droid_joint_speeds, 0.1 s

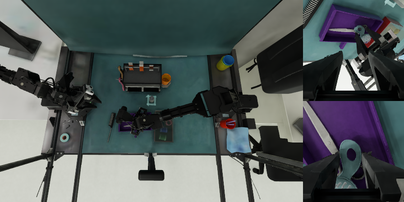R joints 15 42 -24 -7 64 36, -122 76 39, 8 16 -98, 95 -32 2, 28. L joints -21 -56 54 9 57 -144, -50 268 211, -9 -57 -81, 53 -72 45, 34. Camera -154 5 783, 21 -1 -98, 1 -100 1

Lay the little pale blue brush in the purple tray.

[0.01, 0.06, 0.02, -0.02, -0.08, 0.04, 1.00, 0.00, 0.00, 0.00, 0.00, 0.00, 0.00, 0.50]
